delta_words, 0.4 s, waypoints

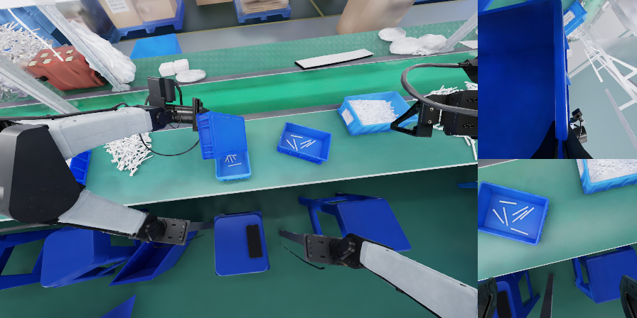R 372 251 181, 6 89 46, 99 -1 -11, 98. L -81 366 325, 98 21 4, 10 -61 79, 4. Camera 562, -5 91 41, 100 5 0

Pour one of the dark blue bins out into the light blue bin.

L left 1 up 3 near 8 cw 3 tipright 3 close 4
